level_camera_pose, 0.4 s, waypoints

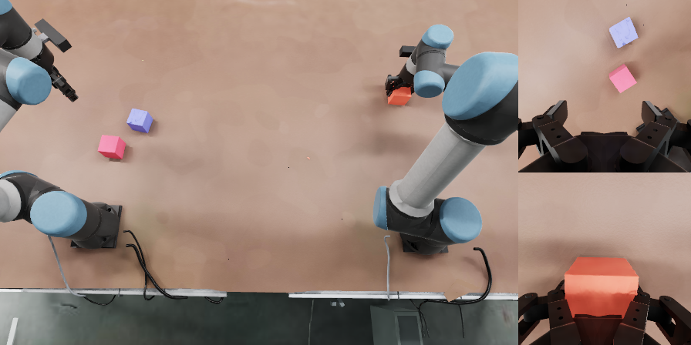R 495 1032 646, 0 100 -1, 100 0 -9, 55. L -543 755 495, -4 100 -3, 75 1 -67, 85. Camera 1060, -1 95 32, 100 1 0
R624758412500600499600500491055 L364689374496600497575501433085

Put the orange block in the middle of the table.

R624755412500600500599500490015
